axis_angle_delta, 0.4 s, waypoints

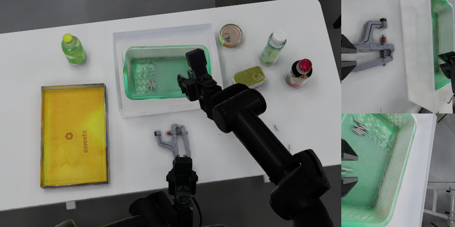R 623 -59 81, 61 30 -73, 35 -93 -9, 26. L 365 -26 42, 77 -6 -64, -8 -100 0, 12. Camera 144 24 1368, 27 -2 -96, -7 -100 0

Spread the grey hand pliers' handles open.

right position: -3.3 -1.8 3.7; rotation: -0.50 0.64 0.58 6.1; gripper: 2.6
left position: 0.0 0.0 0.0; rotation: -0.64 -0.24 -0.73 0.1; gripper: 0.2
